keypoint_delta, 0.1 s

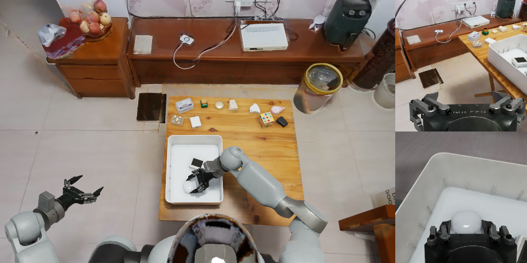R -28 1278 345, -61 77 -17, -27 0 96, 59. L -405 1083 315, 37 61 70, 89 -2 -45, 102. Camera 1298, 1 90 44, 100 -1 0

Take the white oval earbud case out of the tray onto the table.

R499474500494501523507501475
